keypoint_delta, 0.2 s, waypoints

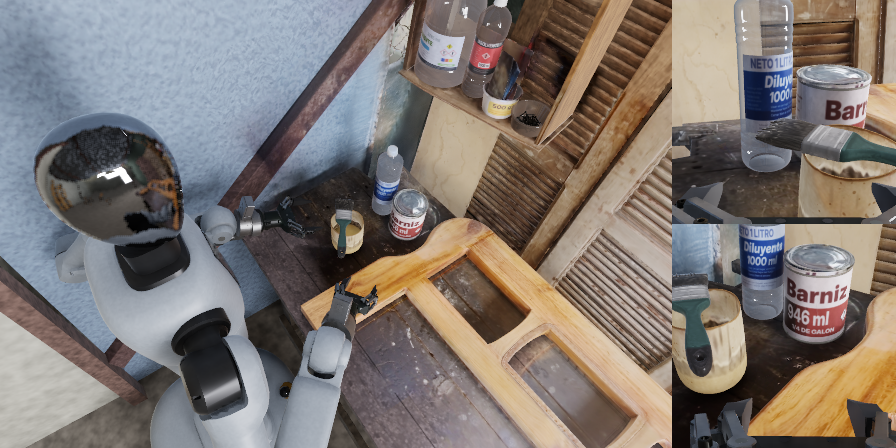R 54 1103 584, 31 51 80, 93 1 -37, 66. L -71 1129 828, 89 29 34, 36 0 -93, 102. Camera 1258, -1 82 57, 100 1 0

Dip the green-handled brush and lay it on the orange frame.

R493494522488511490478508509
